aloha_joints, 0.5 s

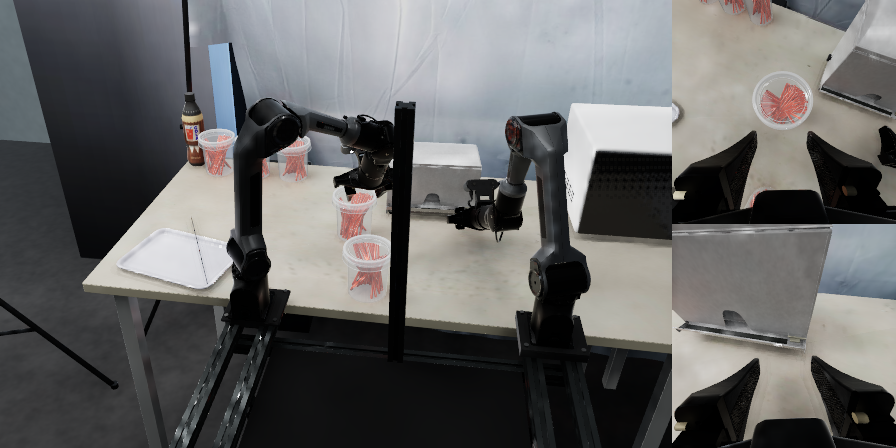R joints 19 120 -37 1 -49 2, 421 -162 45, 84 25 -48, 29 -96 0, 65. L joints -54 97 -66 34 63 -92, 290 102 160, 49 23 -84, 41 -91 -1, 64. Camera -966 -34 836, 85 14 -52, 16 -99 0
[-0.950, 1.699, -1.154, 0.601, 1.092, -1.612, 0.65, 0.339, 2.102, -0.643, 0.018, -0.857, 0.044, 0.65]

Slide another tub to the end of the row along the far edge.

[-0.978, 1.685, -1.090, 0.622, 1.048, -1.661, 0.65, 0.339, 2.102, -0.643, 0.018, -0.857, 0.044, 0.64]
